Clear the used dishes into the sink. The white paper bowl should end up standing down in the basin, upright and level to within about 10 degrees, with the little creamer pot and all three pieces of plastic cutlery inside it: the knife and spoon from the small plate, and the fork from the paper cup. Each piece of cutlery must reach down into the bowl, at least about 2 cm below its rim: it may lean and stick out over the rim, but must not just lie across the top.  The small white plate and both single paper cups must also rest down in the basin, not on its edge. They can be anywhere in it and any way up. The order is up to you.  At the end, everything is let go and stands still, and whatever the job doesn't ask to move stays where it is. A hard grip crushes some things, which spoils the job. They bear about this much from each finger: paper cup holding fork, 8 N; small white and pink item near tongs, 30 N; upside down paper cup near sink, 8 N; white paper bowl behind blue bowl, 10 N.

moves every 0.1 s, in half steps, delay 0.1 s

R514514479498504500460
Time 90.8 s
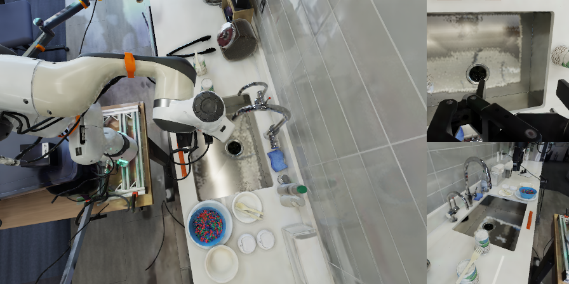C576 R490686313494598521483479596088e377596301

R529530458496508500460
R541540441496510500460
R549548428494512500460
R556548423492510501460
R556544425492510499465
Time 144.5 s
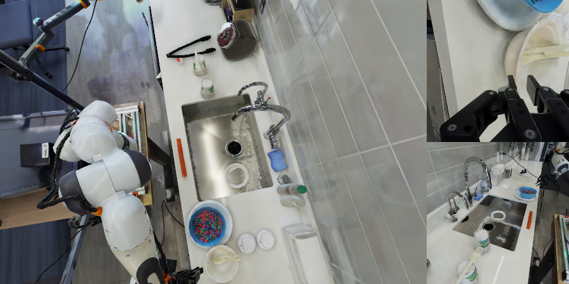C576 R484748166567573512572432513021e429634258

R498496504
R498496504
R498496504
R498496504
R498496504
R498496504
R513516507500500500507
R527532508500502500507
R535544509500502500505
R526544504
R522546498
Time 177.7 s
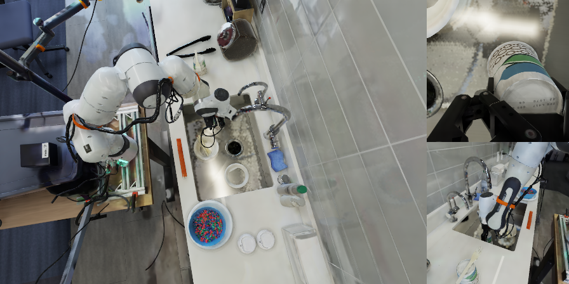C576 R507795359499600500471500596068e443638338

R498496498
R498496500
R498496500
R498496500
R498496500
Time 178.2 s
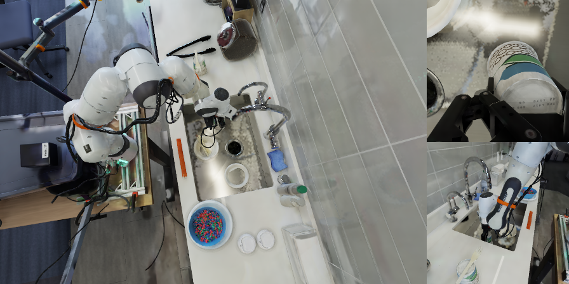C576 R507795359500600499471500596068e443638338

R498496498
R498496498500500500514
R498496498500500500514
R498496500500500500511
R496496498
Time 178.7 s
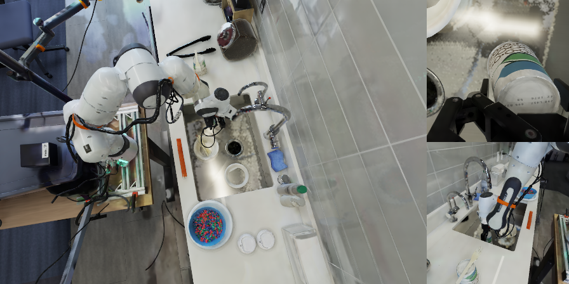C576 R507795359500600499471500596081e443637338

R496454498
R494410498
R486374505
R475354508498504502500
R456352524
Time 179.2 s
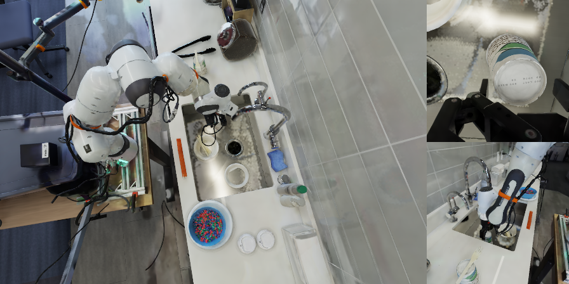C576 R509781360501600501471500596082e437629336

R437360537498504504500
R422372550498504504500
R416380557496506504500
R414388559496506504500
R415392563496506502500
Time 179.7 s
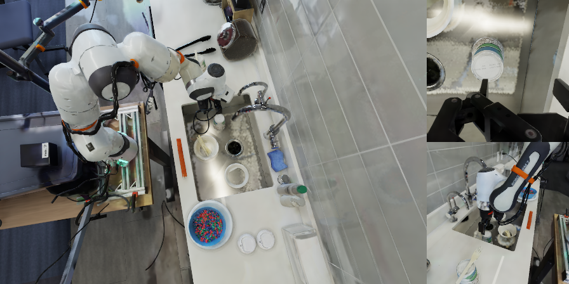C576 R499757371501600501474499597082e421613333

R415396565498506502500
R415400567498506502500
R413408573498506504500
R414414577498508504500
R420436579498508502500
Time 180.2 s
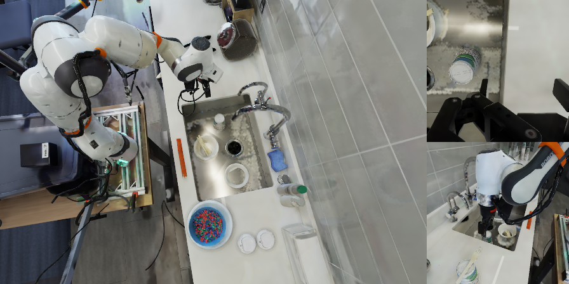C576 R485739387501600501478499598082e408605329

R426454576498508502500
R433470571496506502500
R439488571496506504500
R444498575496506504500
R448506578496506504500
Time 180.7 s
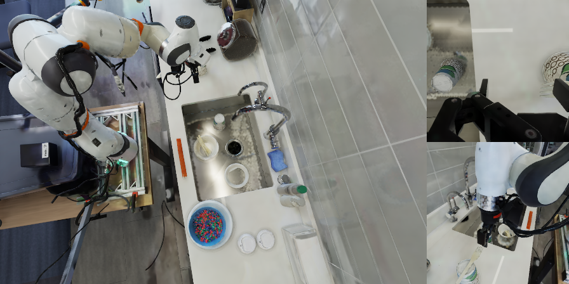C576 R472733401501600501482499598082e402602329

R452516584496506502500
R457526590496504502500
R459534591496504502500
R461540593496504502500
R463544595
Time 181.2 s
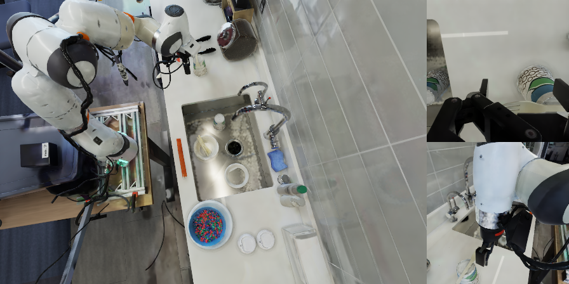C576 R462734414501600501485499599082e401604334

R465544597496504502500
R466546599
R466546601498504502500
R467544595
R478536576
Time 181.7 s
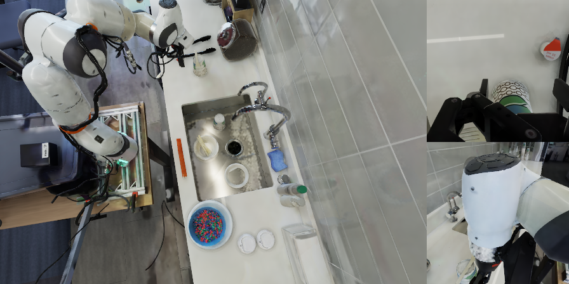C576 R453740429500600501488499599082e403608343

R481532566
R485528559
R484526555
R484526551498502500500
R485524545
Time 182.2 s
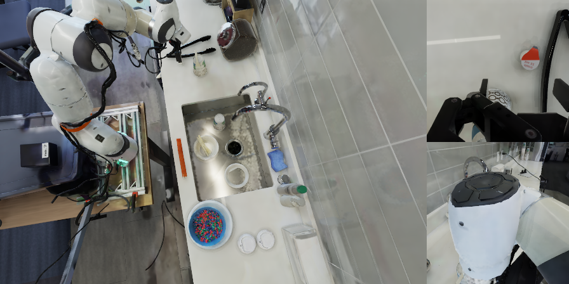C576 R450743437500600501489499599082e403612348

R487524539
R489522537
R491520535
R491520535
R491520533
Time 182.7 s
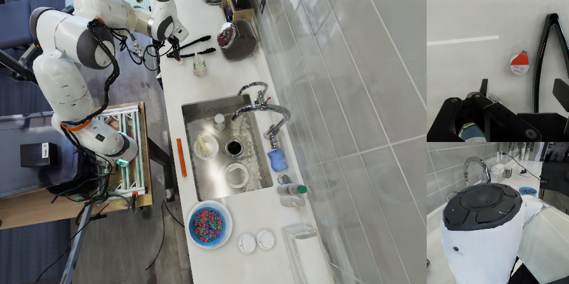C576 R448744441500600501489499599082e403614351

R492520527
R494518523
R495516518
R497514516
R497514514
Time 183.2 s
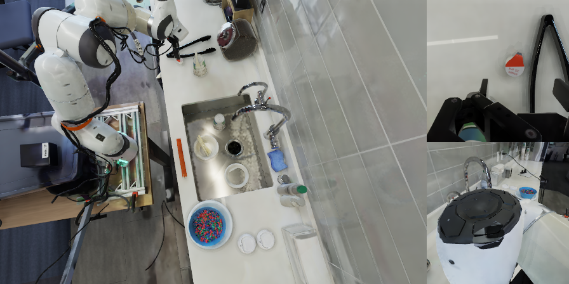C576 R447745443500600502489498599082e403615352

R495514514
R495514512
R497510508
R500504504
R504500500
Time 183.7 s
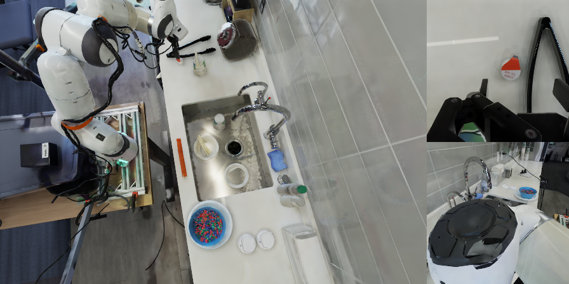C576 R446747445500600500489500599082e404616354

R504496498
R502496498
hold
R496498498
R496498498
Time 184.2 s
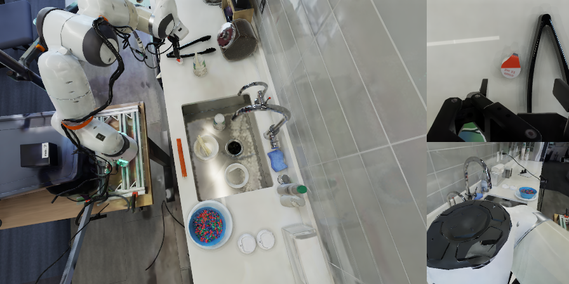C576 R447747445500600500489500599082e404617355

R498498498
R498498496
hold
R498498496
R500528494500508500462
R499552490500514500462
R501568490500518500466
R502560498502514500476
R502556504504508500486
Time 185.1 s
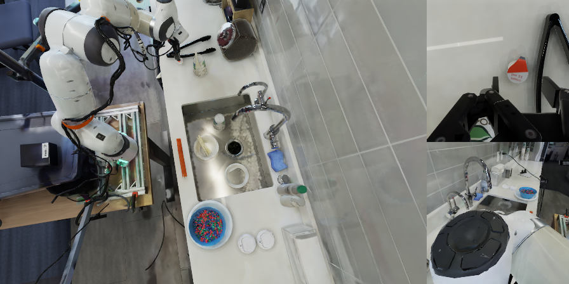C576 R447753442500600497495503600048e404618356

R501550510506506500500
R501544512506504500500
R501542512506504500500
R503536512506504500500
R503532514506504500500
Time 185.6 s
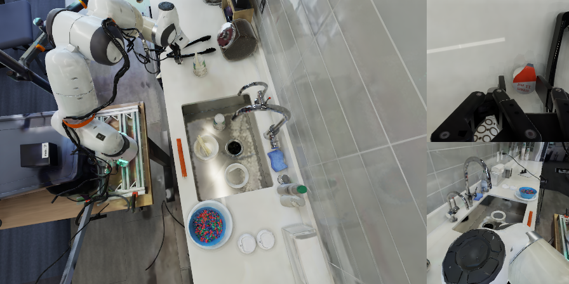C576 R447760441499600497496503600044e406621359

R503530514506504500500
R503534512
R503540510
R503540510
R503540508
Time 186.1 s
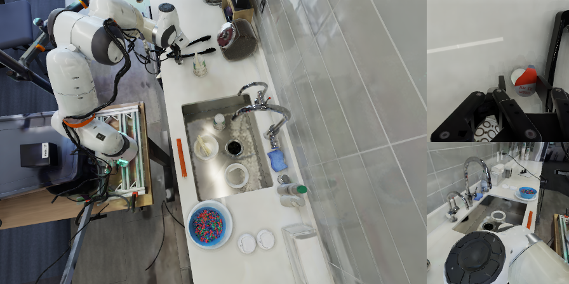C576 R447760443500600499497501600044e406622360

R502538506
R500538504
R500536502
R503522508
R505504512
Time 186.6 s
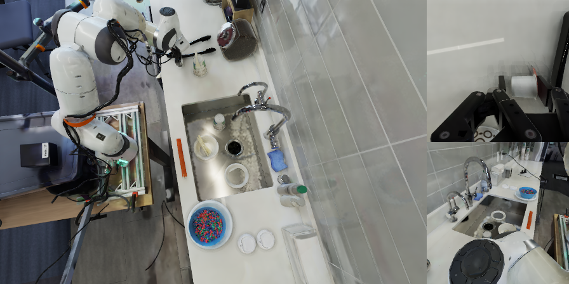C576 R447766442499600498498502600044e407624361

R505488512
R503486508
R500490504
R498494498
R498494496
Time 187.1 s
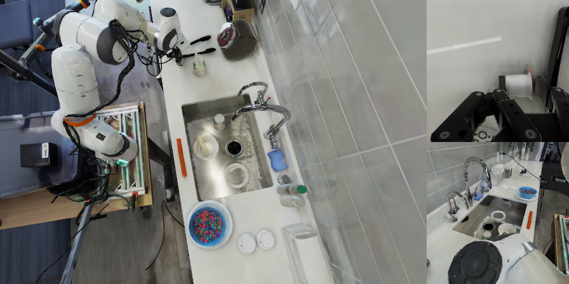C576 R448766444500600500498500600044e407625362

R498496496
R498496496
R498496496
R498496496
R498496496
R498496496
R498496494
R496498494
R496498494
R496500494
R498500494
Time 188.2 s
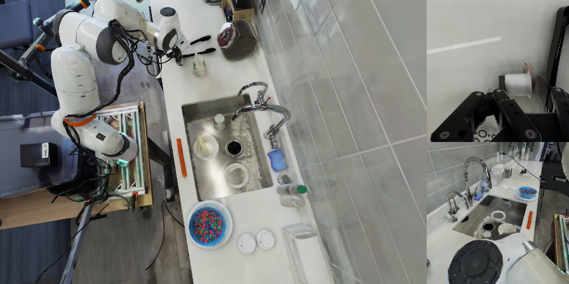C576 R447765444500600500498500600044e407625362

hold
hold
hold
hold
hold
R500500500500500500484
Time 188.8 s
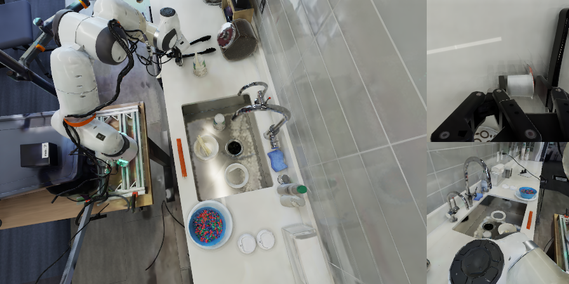C576 R447765443500600500498500600044e407625362

R500500500500500500484
R500500500500500500487
hold
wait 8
R500470500
R500440500
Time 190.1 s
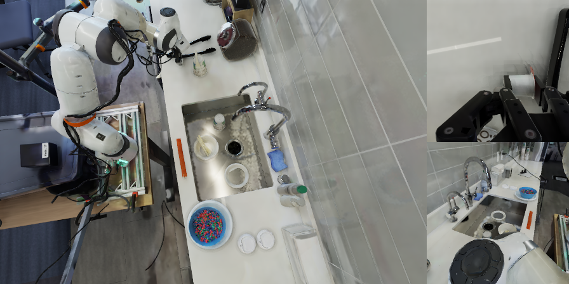C576 R447765443500600500498500600031e406623361

R500412500
R500396500
R498424498
R498456494
R498488494
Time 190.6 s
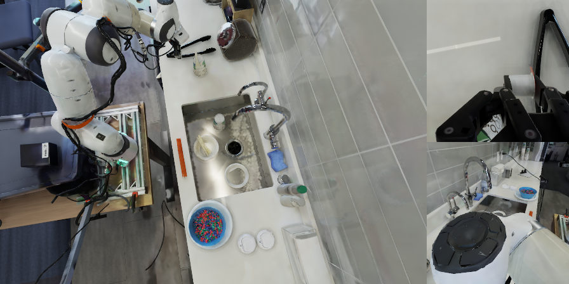C576 R448749444499600500498500600031e404618356

R498504494
R498508498
R500506502
R502504504
R502502506
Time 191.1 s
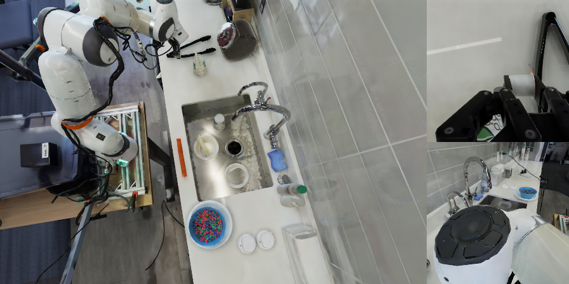C576 R447750443499600500498500600031e404617355

R502502506
R502502506
R502502506
R502502506
R502502506
R504502504
R504502504
R504502504
R504502504
R514504475500498498490
R524504446500496498490
R528504422
R526500402500492500490
R521492390500488500490
R517486390502488502490
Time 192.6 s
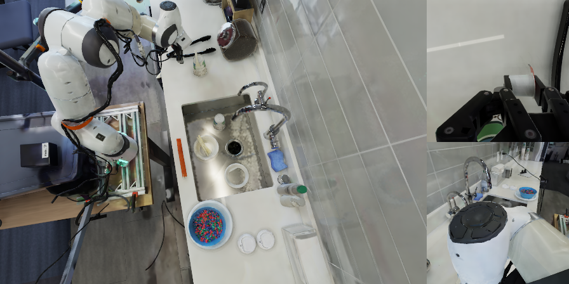C576 R453753433500600499497501600031e405615352

R513484389502486502490
R511486387502486500490
R509486389502486500490
R509490389502486500490
R509492387502486502490
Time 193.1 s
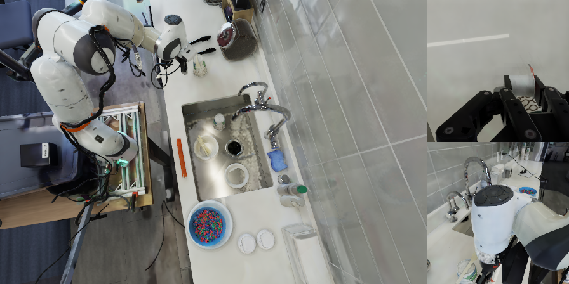C576 R458753416500600499491501600031e406611345

R509492391502488502490
R509494391502488502490
R510496393502488500490
R508496397502488500490
R510498397502488500490
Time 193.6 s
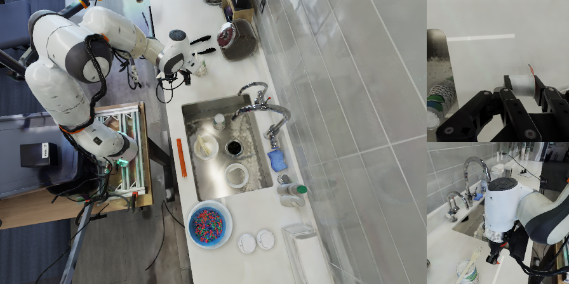C576 R463755398500600498485502599031e407608338

R510500395502486502490
R512502399502486502490
R512504399504488502490
R514506401504488500490
R513506405504490500490
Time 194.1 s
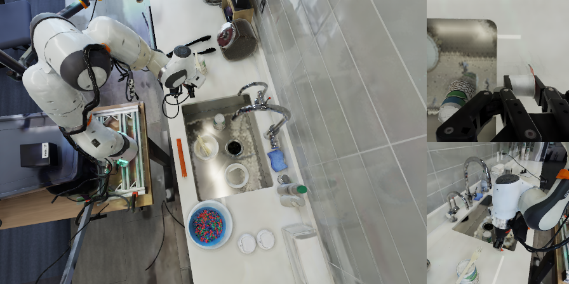C576 R468758381500600498478502597031e409606333

R513508405504490502490
R513510407504490502490
R513510411504490502490
R517516410504488502490
R519520410504488502490
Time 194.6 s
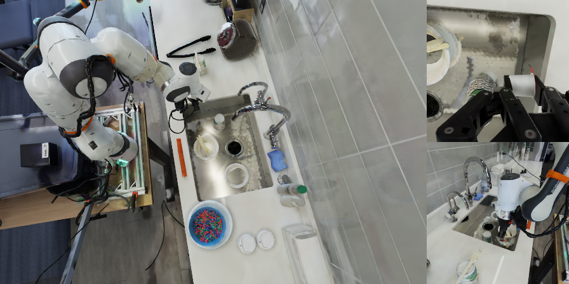C576 R474762364500600498472502596031e413607329

R519524414504490500490
R521532416502490500490
R524538418502490500490
R524540422502490502490
R526544424502490502490
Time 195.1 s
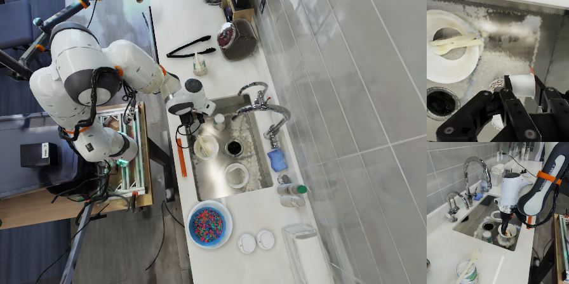C576 R480767348500600498466502594031e419609326

R530546427504488502490
R533546433504488502490
R537550435504490500490
R539554437504490500490
R537556441504490500490
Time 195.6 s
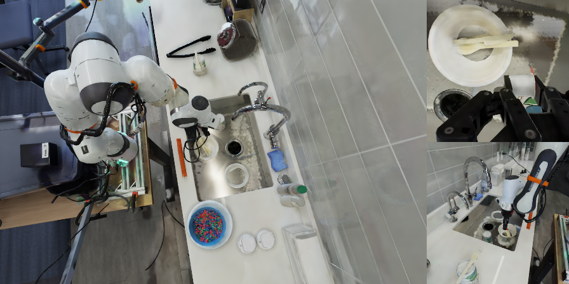C576 R486775334500600498461502592031e428614322

R538564445504488502490
R540570449504488502490
R540570453504488500490
R535582463502488500490
R528586476502488500490
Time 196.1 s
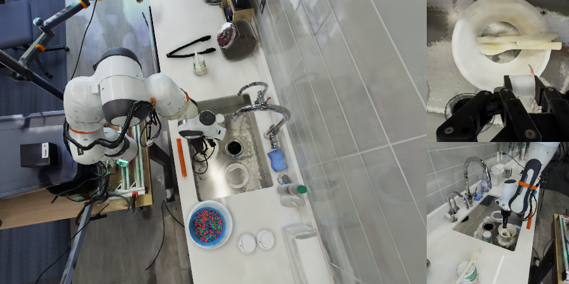C576 R493786322500600499455501589030e439623318

R521580486502488500490
R514572497504490500490
R510562501504492500490
R506552504504496500490
R506542504
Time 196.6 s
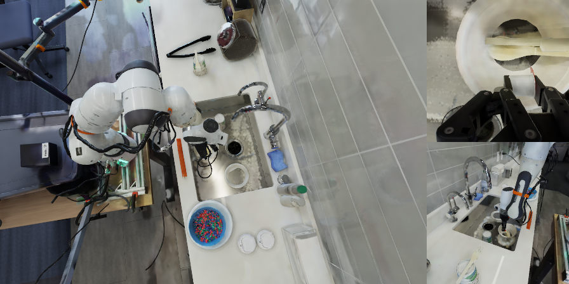C576 R494799320499600498452501588030e447633317

R504534504
R504526504
R504522502
R504520502
R502520502
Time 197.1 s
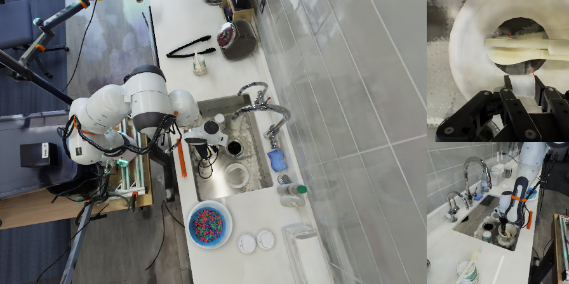C576 R495804320499600498452501587030e450638317

R502518502
R502514502
R502508504
R502502504
hold
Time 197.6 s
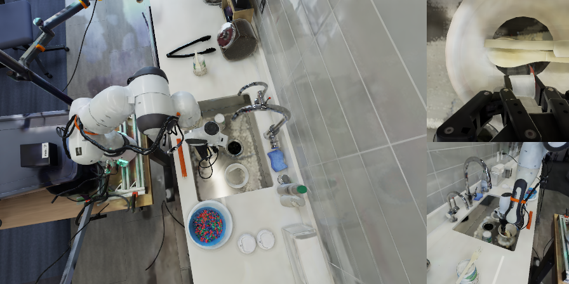C576 R495807320499600498452501587030e451640317

hold
hold
hold
hold
hold
